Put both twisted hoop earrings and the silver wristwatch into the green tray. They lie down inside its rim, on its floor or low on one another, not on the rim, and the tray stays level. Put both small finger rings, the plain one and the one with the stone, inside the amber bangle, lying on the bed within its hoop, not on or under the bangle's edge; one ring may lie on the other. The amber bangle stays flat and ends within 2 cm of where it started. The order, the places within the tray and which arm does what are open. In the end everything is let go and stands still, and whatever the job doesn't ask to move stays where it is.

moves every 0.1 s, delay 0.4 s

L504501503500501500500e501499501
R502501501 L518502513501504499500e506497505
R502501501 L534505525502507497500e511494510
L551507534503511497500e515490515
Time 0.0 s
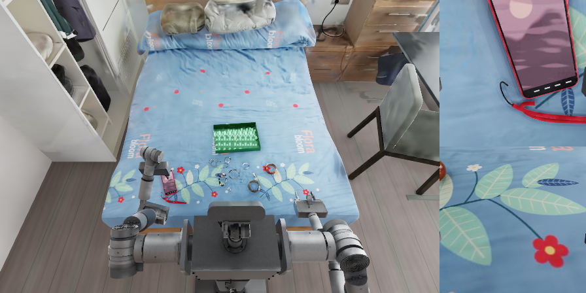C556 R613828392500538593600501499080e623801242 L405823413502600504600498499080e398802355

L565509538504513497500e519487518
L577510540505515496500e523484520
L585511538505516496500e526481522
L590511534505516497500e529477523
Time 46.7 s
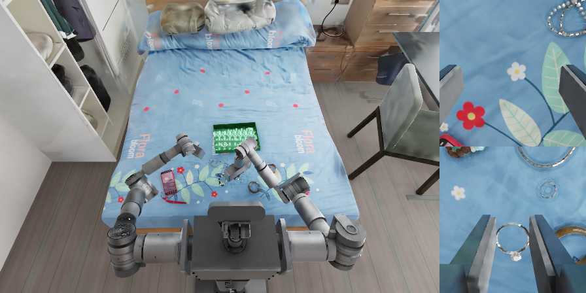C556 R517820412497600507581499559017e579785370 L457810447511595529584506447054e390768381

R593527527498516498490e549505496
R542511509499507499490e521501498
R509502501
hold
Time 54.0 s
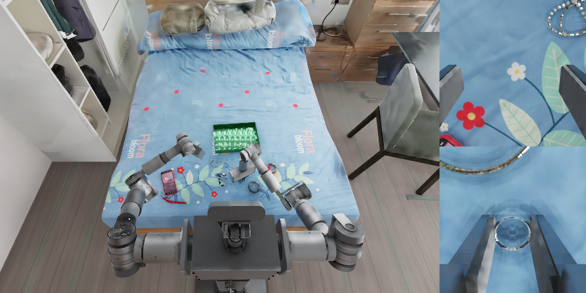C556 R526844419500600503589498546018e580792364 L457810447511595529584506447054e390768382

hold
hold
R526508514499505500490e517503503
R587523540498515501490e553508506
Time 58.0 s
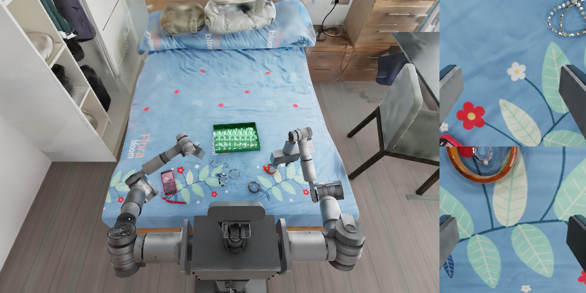C556 R584819429500600501598500521059e616788371 L457810447511595529584506447054e390768382

hold
hold
hold
hold
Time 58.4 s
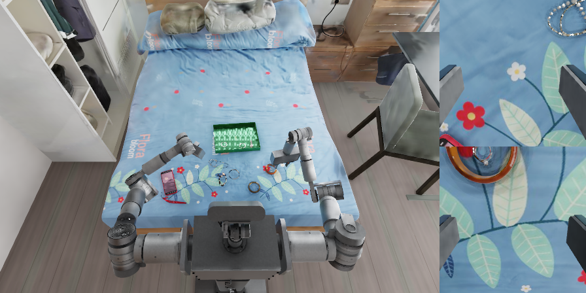C556 R584819429500600501598500521059e616788371 L457810447511595529584506447054e390768382

hold
hold
hold
hold
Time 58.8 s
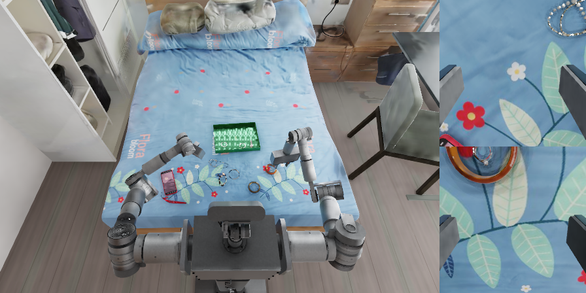C556 R584819429500600501598500521059e616788371 L457810447511595529584506447054e390768382

done
